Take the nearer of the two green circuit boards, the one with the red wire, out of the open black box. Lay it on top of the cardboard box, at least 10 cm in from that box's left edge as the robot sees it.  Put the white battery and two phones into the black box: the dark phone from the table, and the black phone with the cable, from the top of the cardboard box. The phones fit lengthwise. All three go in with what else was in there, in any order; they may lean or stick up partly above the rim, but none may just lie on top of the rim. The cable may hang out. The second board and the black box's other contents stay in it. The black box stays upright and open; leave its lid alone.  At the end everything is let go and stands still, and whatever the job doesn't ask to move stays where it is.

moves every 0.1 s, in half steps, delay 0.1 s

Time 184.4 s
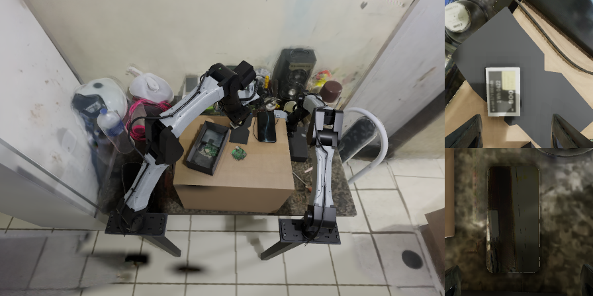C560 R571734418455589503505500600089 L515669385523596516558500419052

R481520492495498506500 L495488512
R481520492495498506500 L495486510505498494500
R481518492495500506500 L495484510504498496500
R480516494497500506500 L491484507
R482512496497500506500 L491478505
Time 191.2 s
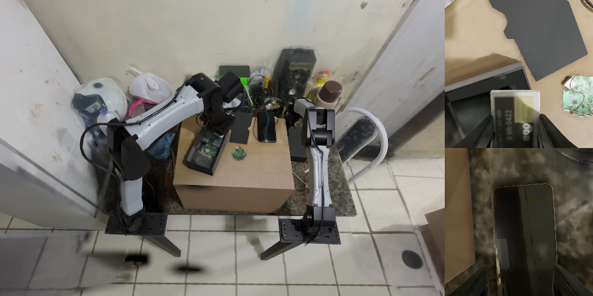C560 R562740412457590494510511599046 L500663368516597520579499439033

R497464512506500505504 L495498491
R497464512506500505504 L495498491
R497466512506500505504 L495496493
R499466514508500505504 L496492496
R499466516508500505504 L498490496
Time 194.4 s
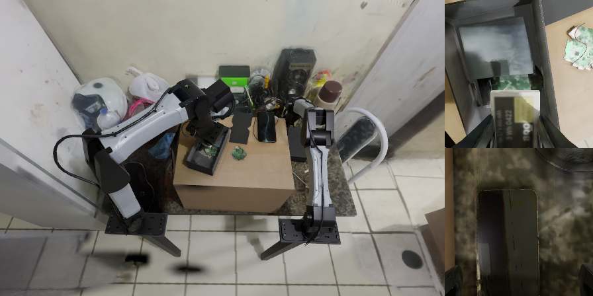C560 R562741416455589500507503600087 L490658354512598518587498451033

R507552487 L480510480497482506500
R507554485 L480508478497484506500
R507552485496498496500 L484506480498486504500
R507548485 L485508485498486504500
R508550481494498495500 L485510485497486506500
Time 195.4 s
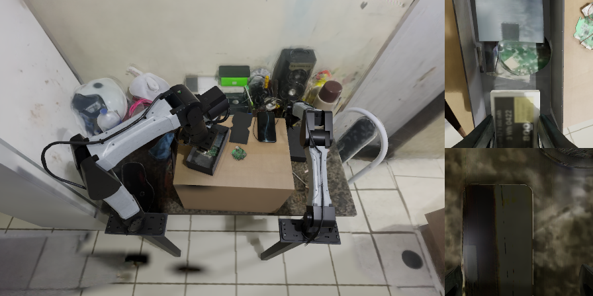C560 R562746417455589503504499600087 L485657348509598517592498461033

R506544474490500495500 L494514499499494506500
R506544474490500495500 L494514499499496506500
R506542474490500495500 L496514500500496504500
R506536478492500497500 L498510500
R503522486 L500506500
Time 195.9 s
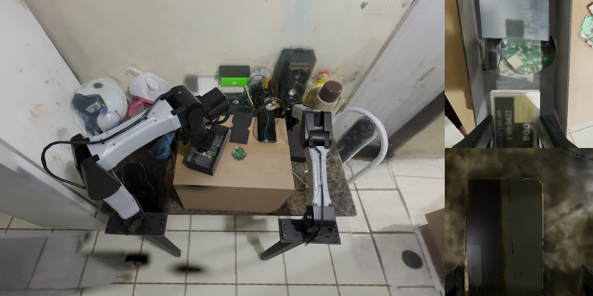C560 R562750414456590499504503600087 L484658347506598516593500463033

R502506496
hold
R502496502
R502496502
R502496504
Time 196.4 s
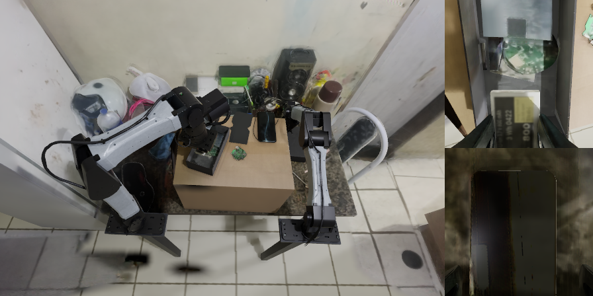C560 R562752414457590499504503600087 L484659347506598517593500464033

R502496502
R502496504
R502496502
R502496504
R500496502
hold
R498498502
R494508499
R490520495
R489528491
R487536487
R489534487
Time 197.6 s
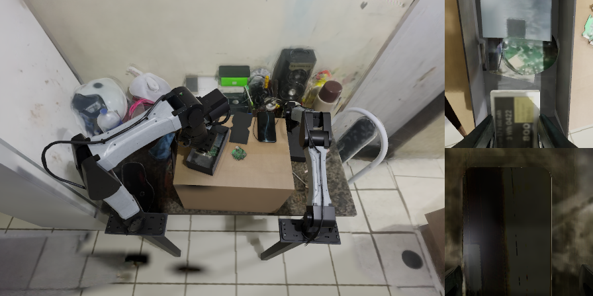C560 R563753415457590502504500600087 L484659347506598517593500464033

R491534485494500499500
R491528487494500499500
R491528487494500499500
R491528487494500499500
R491528487494500499500
R491528487494500499492
R493526487494500499492
R493526487494500497484
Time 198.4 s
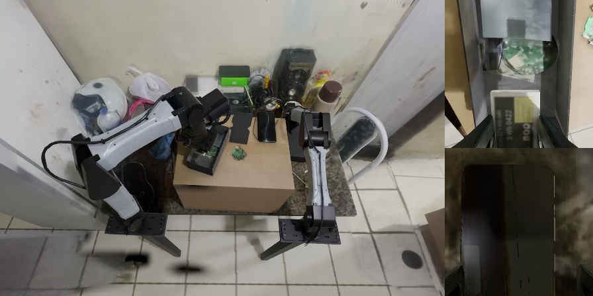C560 R562754415456590502505500600082 L484659347506598517593500464033

R497526486494500495484
R497526488494498495484
R499526488496498496484
R499526486495498493484
R501526484495498493484
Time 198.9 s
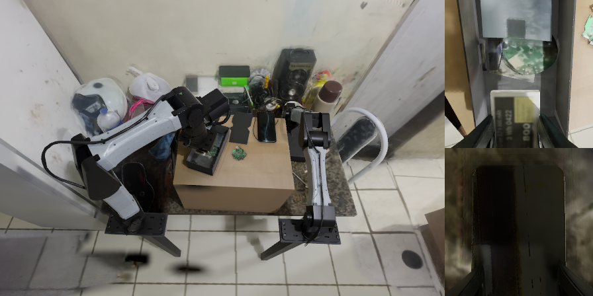C560 R561754415454589502505501600051 L484659347506598517593500464033

R503524484495498493484
R503524484495498491484
R505524486495498491484
R507524485495498491484
R507526487495498491485
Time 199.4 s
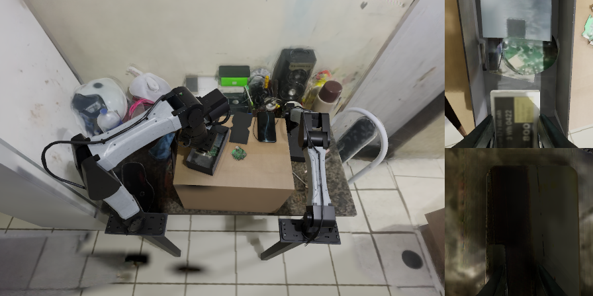C560 R561754415453588502505501600020 L484659347506598517593500464033

R509524487495500491489
R509524487495500489492
R509524485495500489495
R509524485495498489500
R509524485495498489500
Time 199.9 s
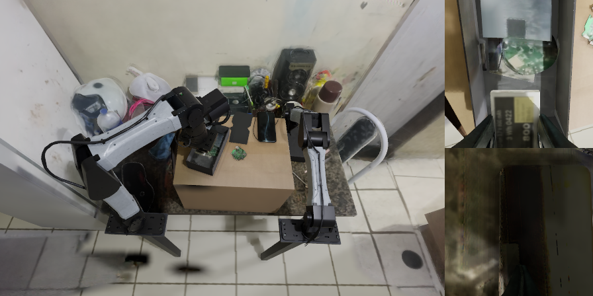C560 R560754415453588501505501600000 L484659347506598517593500464033

R509524485495498489500
R511516489495500489500
R511506491495500489500
R510492499495500489500
R512478505497498490500
R513452515499500492500
R510428523
R507398535
R506374545510500503500
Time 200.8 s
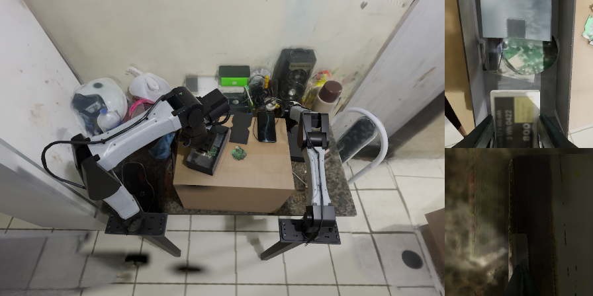C560 R562752414458591496504507600000 L484659347506598517593500464033

R512350547512506503500
R509368549518506504500
R516352548520510504500
R514366545518510504500
R528336543518518504500
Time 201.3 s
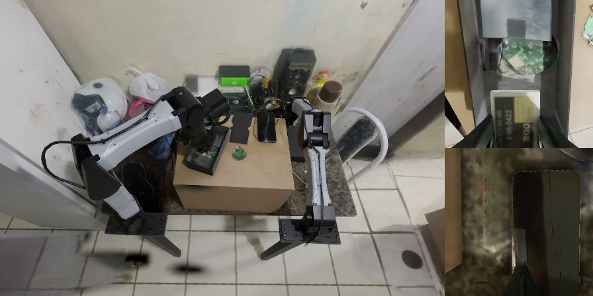C560 R562742414458591493505511599000 L484659347506598517593500464033

R526354543520516502500
R536328540520524502500
R529356533518518504500
R532338523514524503500
R534322519512528503500
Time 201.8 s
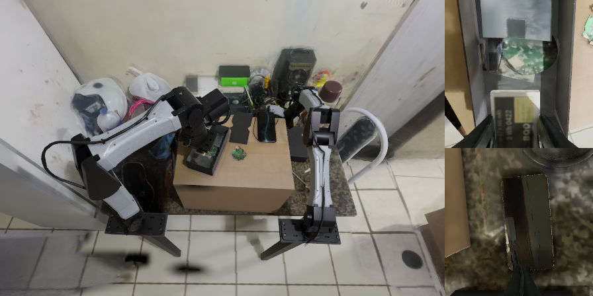C560 R567726417459591498514508599000 L484659347506598517593500464033

R528338523516524503500
R521362534522518502500
R516346526524520504500
R517322516522526504500
R517332514522522504500
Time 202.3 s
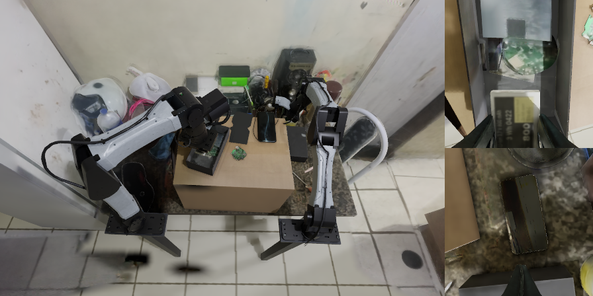C560 R570713418459591503524508597000 L484659347506598517593500464033

R515360515522518504500
R511354511522520504500
R508330503520526506500
R508336503520522504500
R507354511524516504500
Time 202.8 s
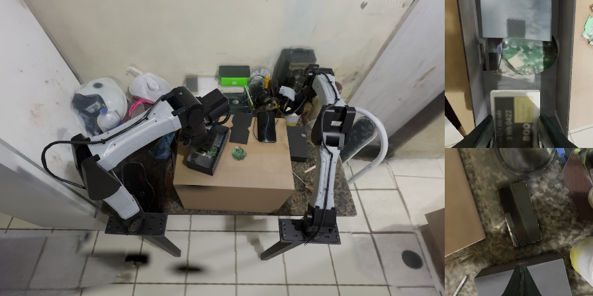C560 R571697419460591510535505594000 L484659347506598517593500464033

R507350507524520504500
R506336497522524504500
R506344499522522504500
R506342501526518504500
R504356496524516504500
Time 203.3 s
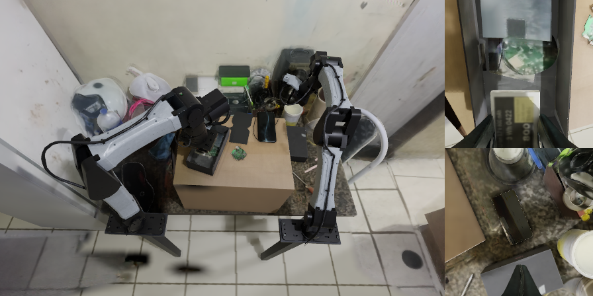C560 R571681420462590520545499589000 L484659347506598517593500464033

R503384494518512504500
R503402494518510504500
R503418494516506503500
R503432492514504503500
R503430492514504503500
